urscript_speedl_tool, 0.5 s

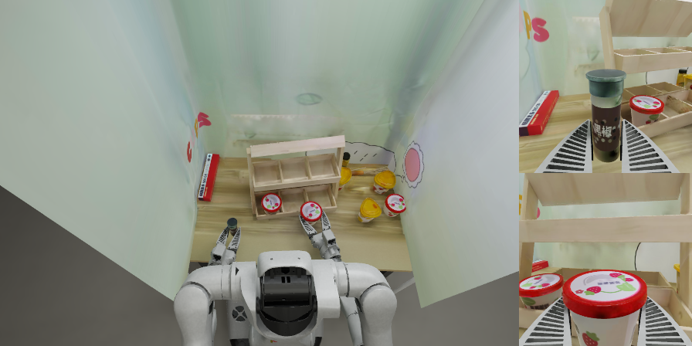R 202 1319 599, -29 17 94, 96 2 30, 96. L -148 1275 511, 25 26 93, 97 0 -26, 39. Camera 1434, -2 85 53, 100 3 0

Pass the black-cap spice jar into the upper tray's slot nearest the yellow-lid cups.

speedl(in_tool([0.010, -0.052, 0.190, 0.08, 0.01, -0.01]), a=5) # right
rq_move(60) # right
speedl(in_tool([-0.001, 0.000, -0.001, 0.00, 0.00, 0.00]), a=5) # left
rq_move(181) # left
